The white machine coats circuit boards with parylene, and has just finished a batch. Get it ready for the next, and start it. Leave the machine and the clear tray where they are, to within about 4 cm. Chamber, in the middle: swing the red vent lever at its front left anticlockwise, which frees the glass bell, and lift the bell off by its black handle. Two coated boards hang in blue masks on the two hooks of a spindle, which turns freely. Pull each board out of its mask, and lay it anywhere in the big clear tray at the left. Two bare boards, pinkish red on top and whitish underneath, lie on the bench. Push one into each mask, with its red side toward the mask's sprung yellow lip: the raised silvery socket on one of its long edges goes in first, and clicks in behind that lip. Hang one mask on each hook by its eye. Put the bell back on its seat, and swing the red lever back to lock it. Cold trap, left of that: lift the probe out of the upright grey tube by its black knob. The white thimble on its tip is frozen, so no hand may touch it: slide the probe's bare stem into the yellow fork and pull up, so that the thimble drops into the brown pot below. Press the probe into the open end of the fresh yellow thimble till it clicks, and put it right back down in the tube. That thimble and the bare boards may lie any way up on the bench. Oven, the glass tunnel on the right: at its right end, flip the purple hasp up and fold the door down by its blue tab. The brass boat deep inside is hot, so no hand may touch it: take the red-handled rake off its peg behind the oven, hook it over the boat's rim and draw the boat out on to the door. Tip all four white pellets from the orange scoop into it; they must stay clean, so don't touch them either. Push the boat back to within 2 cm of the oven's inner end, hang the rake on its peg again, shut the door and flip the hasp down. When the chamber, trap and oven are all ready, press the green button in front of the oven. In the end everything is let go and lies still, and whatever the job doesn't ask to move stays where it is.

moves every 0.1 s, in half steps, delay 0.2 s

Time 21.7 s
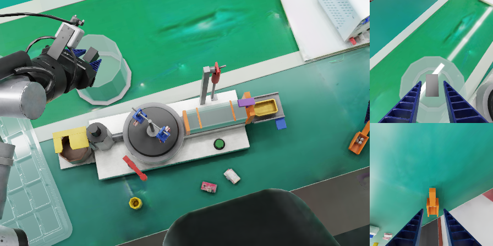C577 R608767314482594472584500445038e612676279 L442742348537571560585500447041e413688242

L497480497
L496462493
L492440485499500502500
L493434475494504505500
L502454440481516519500
L509478409467524532500
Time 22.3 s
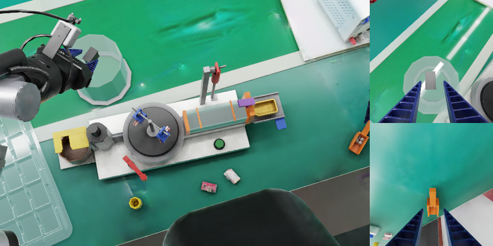C577 R608767314482594472584500445038e612676279 L441735345537573558584501446041e410685241

L516492388460532540500
L515492377457534545500e506462533
L515494383457532543500e515466538
L517494396463530539500
